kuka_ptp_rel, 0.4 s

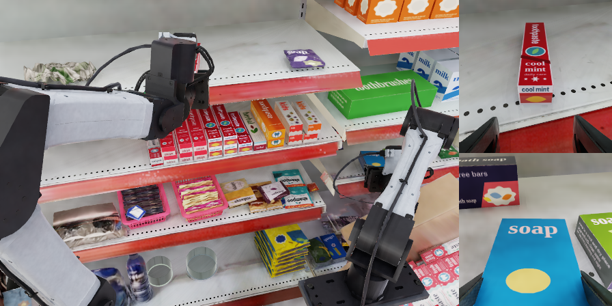R joints -47 165 67 80 -34 -9, 412 -535 -128, 95 -20 -25, -21 -98 -1, 61. L joints -39 80 50 12 -24 -7, 380 10 241, 93 -23 -27, -24 -97 0, 55. Camera -304 86 605, 76 -19 -63, -24 -97 0

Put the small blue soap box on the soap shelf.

R: PTP_REL {A1 0.91, A2 0.83, A3 4.29, A4 -4.49, A5 0.65, A6 0.30}
R: GRIP(55.6)
L: PTP_REL {A1 2.09, A2 6.04, A3 4.27, A4 1.91, A5 2.36, A6 1.25}
L: GRIP(55.5)
